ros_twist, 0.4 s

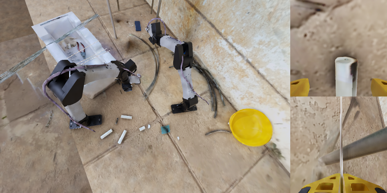R 662 -233 78, 81 -18 -56, 24 -77 59, 1. L 230 44 29, 1 -17 -99, -100 -1 -1, 61. Camera -82 24 702, 29 -13 -95, -15 -98 9

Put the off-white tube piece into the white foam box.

right_twist: {linear: {x: 0.001, y: -0.001, z: 0.000}, angular: {x: 0.00, y: 0.00, z: 0.00}}
right_gripper: {position: 0.000}
left_twist: {linear: {x: 0.001, y: 0.001, z: -0.001}, angular: {x: -0.02, y: -0.01, z: 0.00}}
left_gripper: {position: 0.062}
